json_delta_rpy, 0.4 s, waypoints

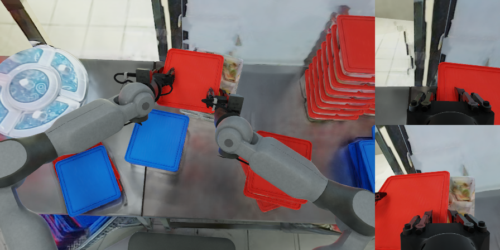R 681 -88 301, 78 16 -60, 6 -98 -18, 33. L 753 80 301, 80 -18 -57, -10 -98 16, 36. Camera 117 -35 1261, 41 3 -91, 7 -100 0

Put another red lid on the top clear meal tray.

{"right": {"position": {"x": 11.0, "y": -9.3, "z": -4.6}, "rotation": {"roll": 0.5, "pitch": -0.1, "yaw": -1.5}, "grip": 0.35}, "left": {"position": {"x": 14.2, "y": -27.7, "z": -7.3}, "rotation": {"roll": -0.7, "pitch": -0.2, "yaw": -2.4}, "grip": 0.38}}
